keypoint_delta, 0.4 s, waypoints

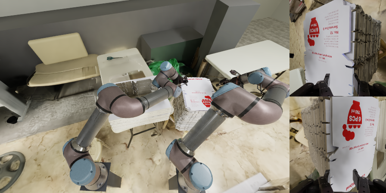R 627 794 722, -57 76 31, -79 -61 4, 52. L 322 795 738, 62 78 10, -79 61 5, 53. Camera 958, -2 79 62, 100 2 0

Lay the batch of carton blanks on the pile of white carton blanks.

done
